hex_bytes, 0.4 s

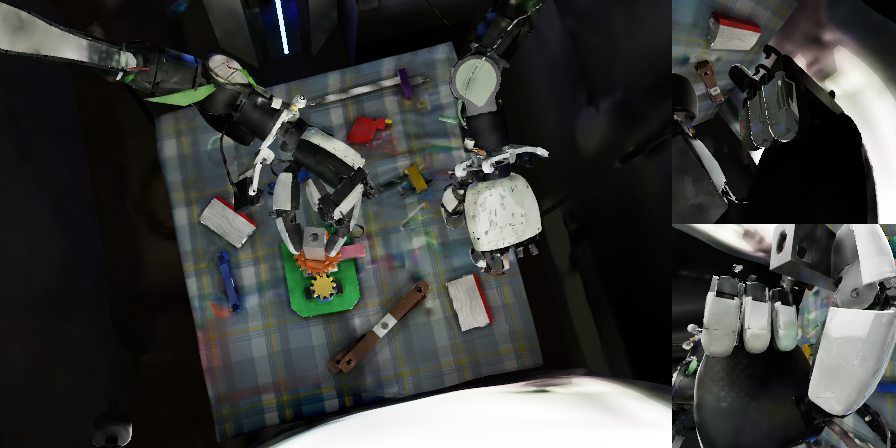R -28 947 162, -6 66 -75, -100 2 10, 24, tips 39 99 71, 40 48 77, 22 77 8, 37 76 -6, 51 75 -20. L 183 1019 184, -53 76 -36, 50 -6 -86, 33, tips 45 -99 68, 42 -39 70, 27 -70 9, 41 -69 -5, 55 -66 -17. Camera 1104, 0 98 20, 100 0 0

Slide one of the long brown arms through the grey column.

800800800800800800E7E8008008008008008008008008008008008008008008006F088F99A7336036D1944800800800800800800800800800800800800800800800
